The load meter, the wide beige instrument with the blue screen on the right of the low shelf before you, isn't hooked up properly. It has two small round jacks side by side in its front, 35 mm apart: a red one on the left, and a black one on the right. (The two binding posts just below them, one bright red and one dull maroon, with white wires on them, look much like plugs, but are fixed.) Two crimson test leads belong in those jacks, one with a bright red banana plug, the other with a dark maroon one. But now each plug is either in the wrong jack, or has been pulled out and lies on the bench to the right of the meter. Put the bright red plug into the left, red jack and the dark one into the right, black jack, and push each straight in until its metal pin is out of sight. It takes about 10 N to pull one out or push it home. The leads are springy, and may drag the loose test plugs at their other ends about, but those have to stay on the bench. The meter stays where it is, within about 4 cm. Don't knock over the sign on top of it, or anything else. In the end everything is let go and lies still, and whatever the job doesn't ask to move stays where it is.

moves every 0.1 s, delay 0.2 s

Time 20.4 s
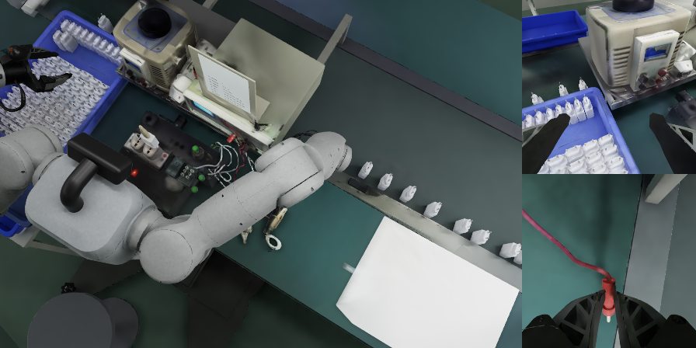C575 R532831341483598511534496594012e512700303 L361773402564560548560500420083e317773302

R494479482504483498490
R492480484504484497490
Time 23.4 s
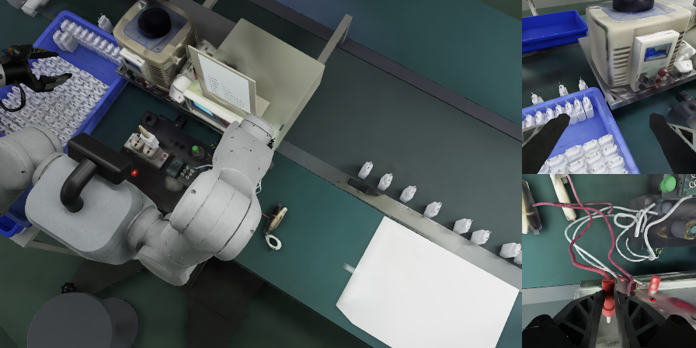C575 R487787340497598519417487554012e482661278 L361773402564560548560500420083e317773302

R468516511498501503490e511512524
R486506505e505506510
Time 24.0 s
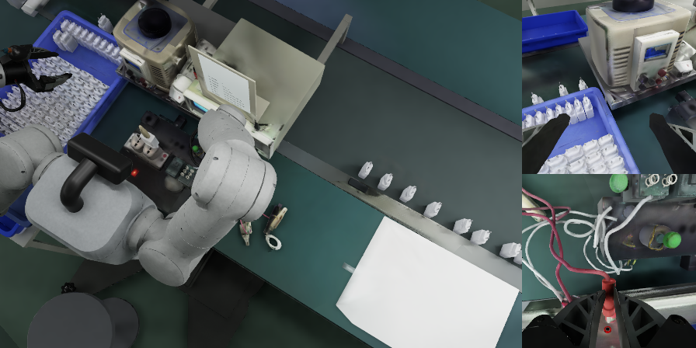C575 R473795348494598517417486554012e488667290 L361773402564560548560500420083e317773302

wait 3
R501502501
R502503503500499500490
R503504504
R504505505
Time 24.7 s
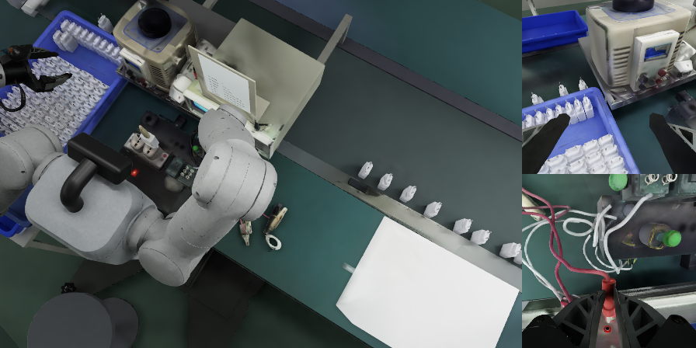C575 R473796348494598517417486554012e488667291 L361773402564560548560500420083e317773302

R505505506500499499490
R505504506
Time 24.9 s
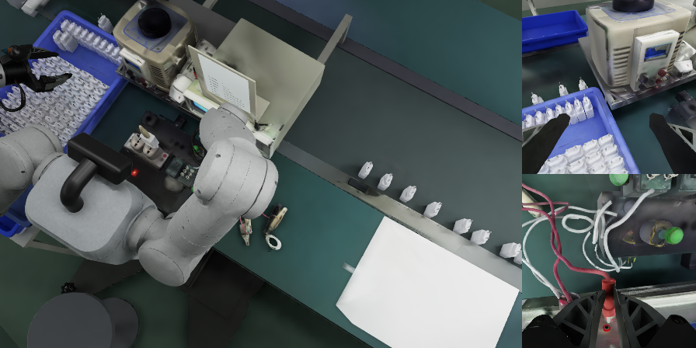C575 R474796349494598517417486554012e488667292 L361773402564560548560500420083e317773302

R505502506
R505501507
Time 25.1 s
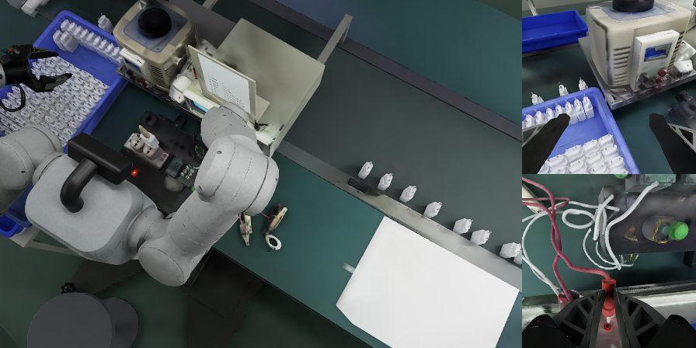C575 R474797350495598517416486553012e489668293 L361773402564560548560500420083e317773302

R506499508
R505499508502500499490
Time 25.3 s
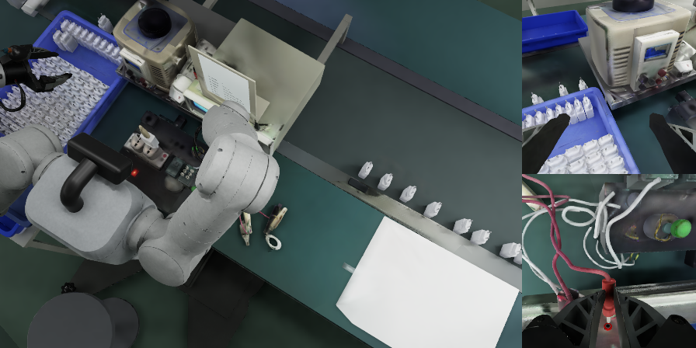C575 R475798351495598517416487553012e489669294 L361773402564560548560500420083e317773302

R504499506
R504498506
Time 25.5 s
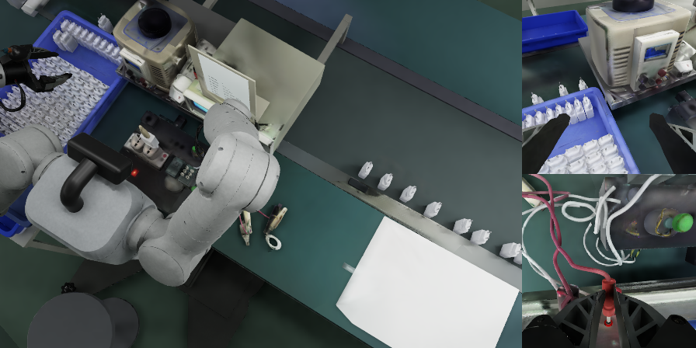C575 R476798352495598517416487553012e489669295 L361773402564560548560500420083e317773302

R505498507
R505498508502501499490
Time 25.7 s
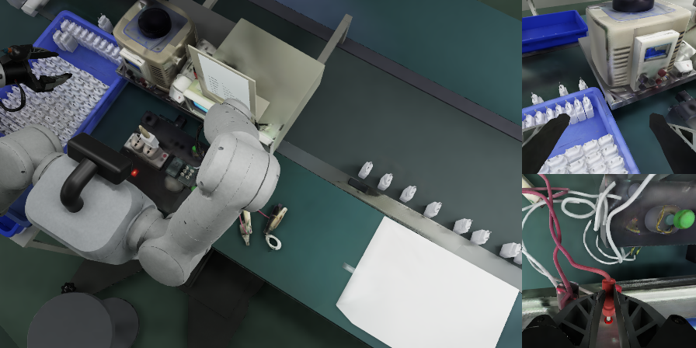C575 R476798353495598517416487553012e489669295 L361773402564560548560500420083e317773302

R505498508
R505498508
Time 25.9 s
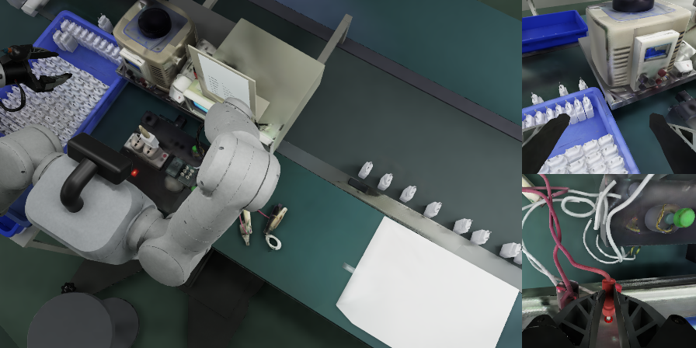C575 R476798353495598517416487553012e489669295 L361773402564560548560500420083e317773302

R506497509
R506497509
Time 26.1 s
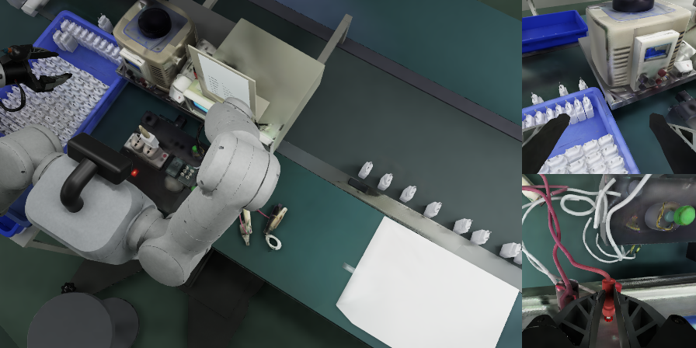C575 R477798354495598517416486553012e489669295 L361773402564560548560500420083e317773302

R507497510
R507497511
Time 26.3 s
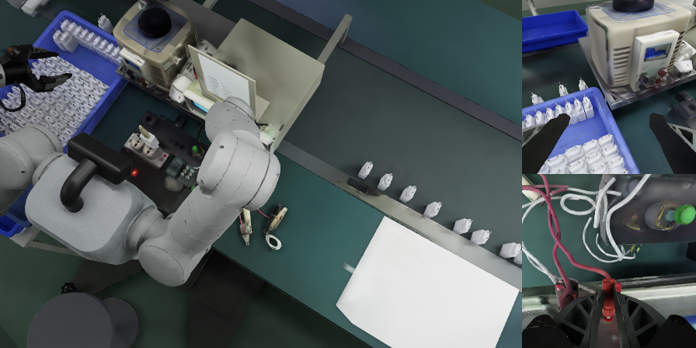C575 R477798354495598517416486553012e489670295 L361773402564560548560500420083e317773302

R507497510
R507496509
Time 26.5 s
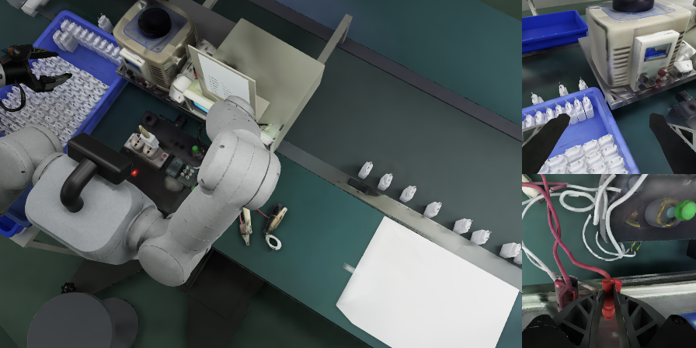C575 R477798355495598517416486553012e489670296 L361773402564560548560500420083e317773302

R507496510
R508496512503500498490
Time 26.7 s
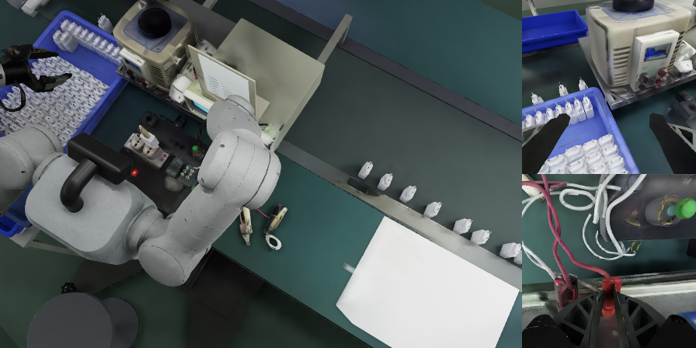C575 R477798355495598517416486553012e490670296 L361773402564560548560500420083e317773302

R509496513503500498490
R509496513503501498490
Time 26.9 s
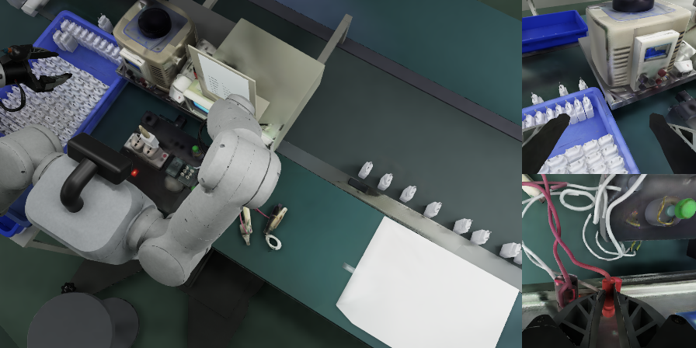C575 R477798355494599516416486553012e490670296 L361773402564560548560500420083e317773302

R509496513504501498490
R500500500500500500490
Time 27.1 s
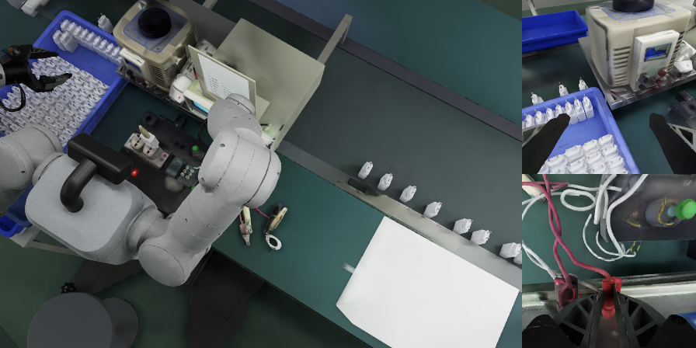C575 R477798355494599516416487553012e490670296 L361773402564560548560500420083e317773302

hold
R501499502
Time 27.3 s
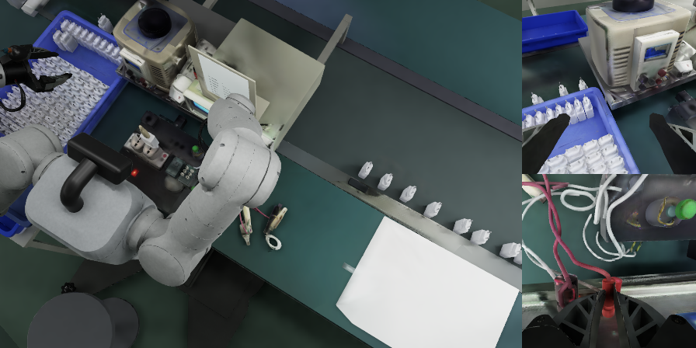C575 R477798355494599516416487553012e490670297 L361773402564560548560500420083e317773302

R501499502
R501499502501500500514
R501500502501500500514
R501500502500500500511
hold
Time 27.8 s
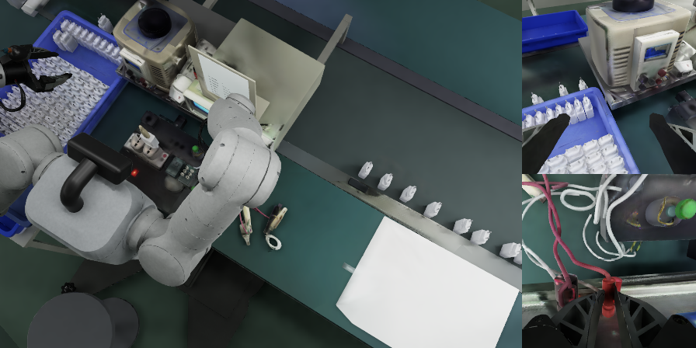C575 R478798355494599516416487552018e490670297 L361773402564560548560500420083e317773302

hold
hold
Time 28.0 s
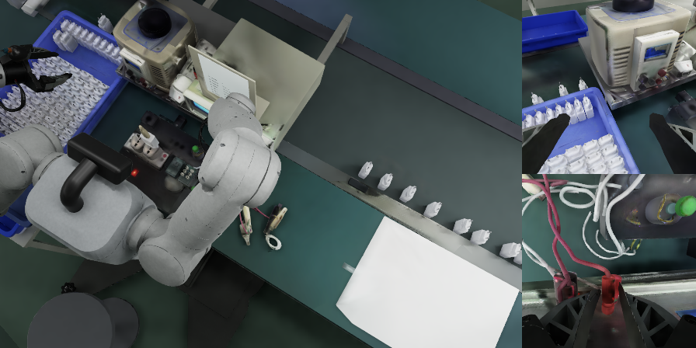C575 R478798356494599516416486553024e490670297 L361773402564560548560500420083e317773302

hold
R500496498
R501492498
R501487498
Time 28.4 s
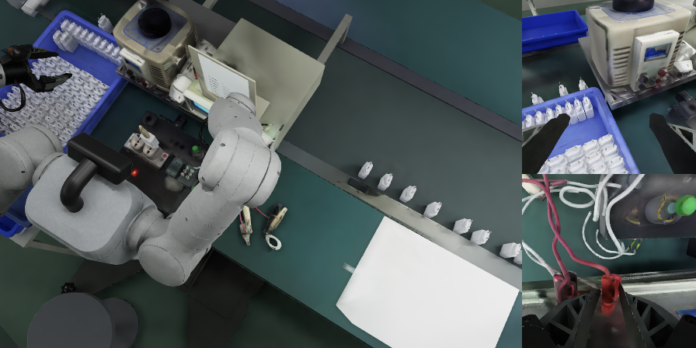C575 R478798356494599516416487552024e490670296 L361773402564560548560500420083e317773302

R501484497
R499469491501500500540
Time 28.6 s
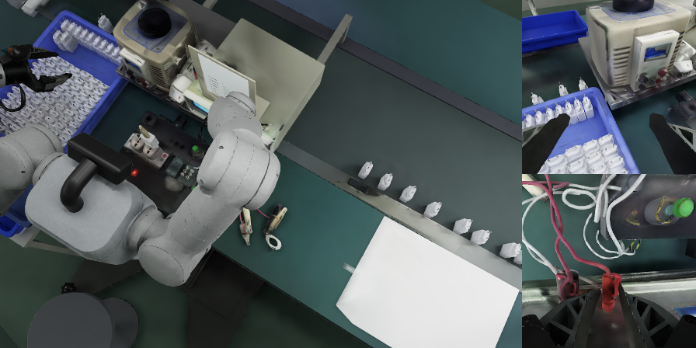C575 R478796355494599516416487552024e489669295 L361773402564560548560500420083e317773302

R498457485501500500540
R499470492501500499534
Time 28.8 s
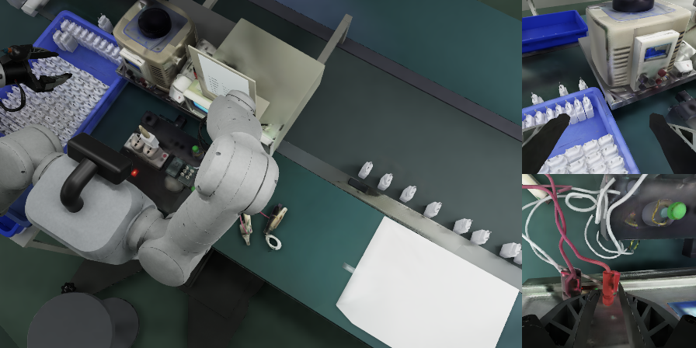C575 R478792354494599515416487552031e488667291 L361773402564560548560500420083e317773302

R501490499501501499514
R500500499500500500505
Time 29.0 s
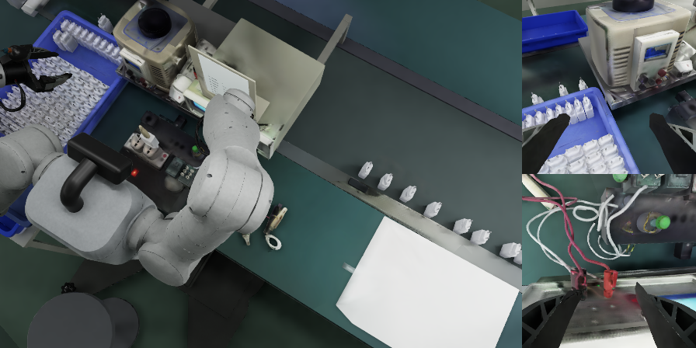C575 R477784351494599516416486552062e486664284 L361773402564560548560500420083e317773302

hold
hold
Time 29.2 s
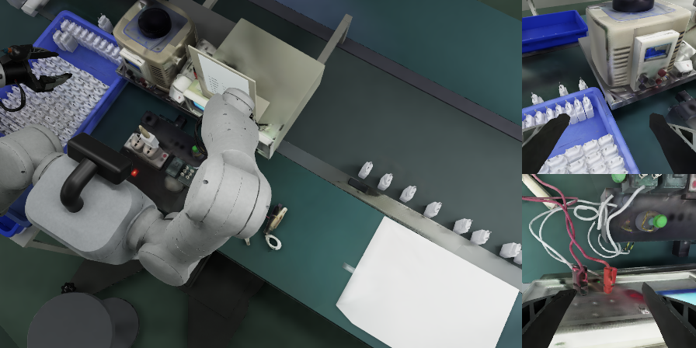C575 R477783351494599516416487553071e486663283 L361773402564560548560500420083e317773302

hold
hold
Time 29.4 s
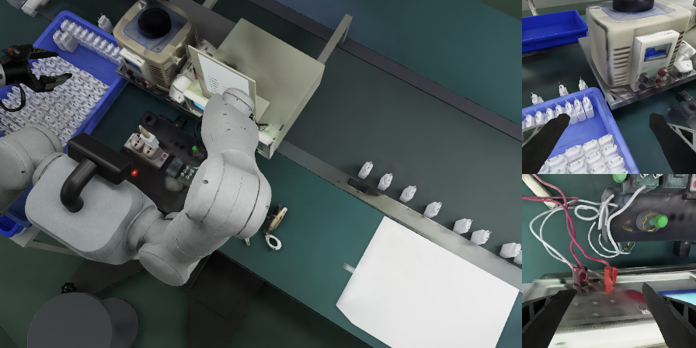C575 R477783351495599516416487552071e486663283 L361773402564560548560500420083e317773302

hold
hold
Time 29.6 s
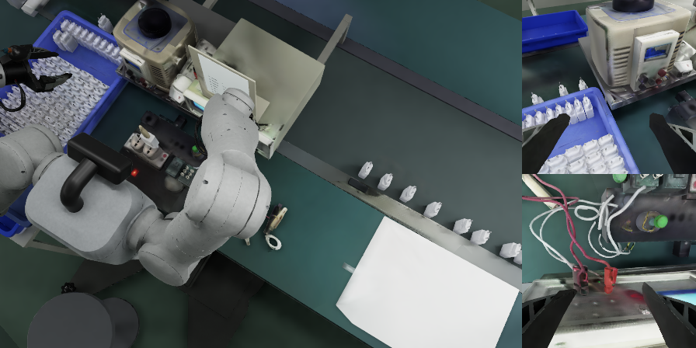C575 R477783351495599516416487552071e486663283 L361773402564560548560500420083e317773302

hold
hold
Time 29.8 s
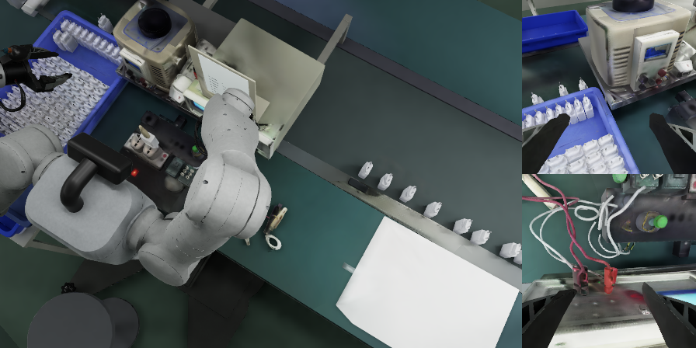C575 R477783351494599516416487552071e486663283 L361773402564560548560500420083e317773302

hold
hold
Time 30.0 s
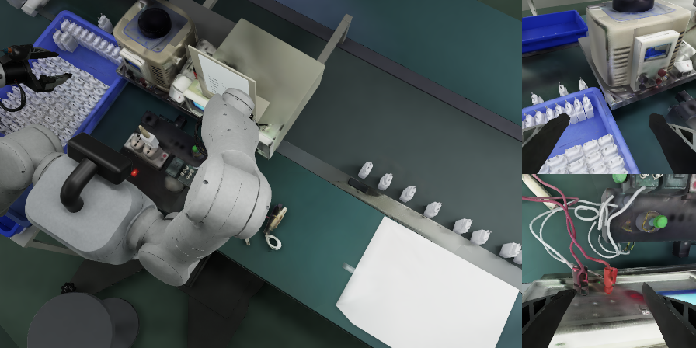C575 R477783351494599516416487552071e486663283 L361773402564560548560500420083e317773302

hold
hold
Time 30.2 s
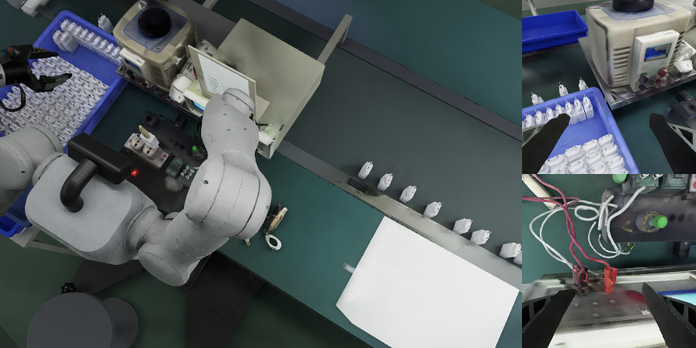C575 R477783351494599516416487552071e486663283 L361773402564560548560500420083e317773302

hold
hold
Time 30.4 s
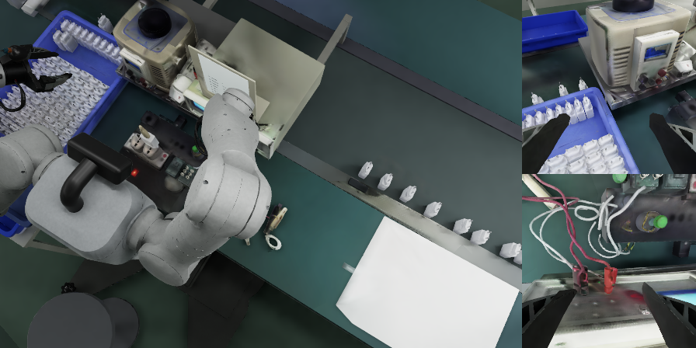C575 R477783351494599516416487552071e486663283 L361773402564560548560500420083e317773302

done
